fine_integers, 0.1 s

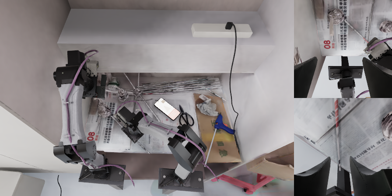R 179 44 63, 15 17 -97, 77 -64 1, 37. L 275 242 306, 43 -2 -90, 1 -100 3, 87. Camera -129 -23 977, 52 3 -85, 7 -100 1
17892,4380,6264,-27418,-12961,-3265,3673,27488,24234,30632,30381,253,6788,8700

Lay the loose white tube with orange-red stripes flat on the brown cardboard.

17859,4684,6054,-27303,-12997,-3255,3570,27490,24234,30635,30381,253,6790,8700
